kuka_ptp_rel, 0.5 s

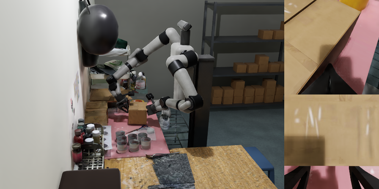R joints -51 18 -71 -47 -18 -64 -76, 352 -98 89, -51 7 -86, 13 99 0, 57. L joints 12 52 -61 -132 -1 25 3, 208 -74 76, 37 -72 -59, -89 -46 1, 0. Camera 453 1796 897, -10 -93 -34, -99 11 0

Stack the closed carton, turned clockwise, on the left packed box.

R: PTP_REL {A1 -3.06, A2 2.49, A3 -3.19, A4 -4.29, A5 4.71, A6 1.81, A7 -0.89}
R: GRIP(57.8)
L: PTP_REL {A1 -1.12, A2 1.52, A3 -0.99, A4 -3.65, A5 0.74, A6 2.19, A7 0.66}
